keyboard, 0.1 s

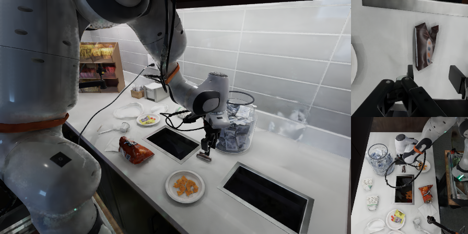R 149 514 596, 1 100 0, 62 -1 79, 54. Camera 574, -1 50 87, 100 1 0

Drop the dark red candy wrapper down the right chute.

> x1
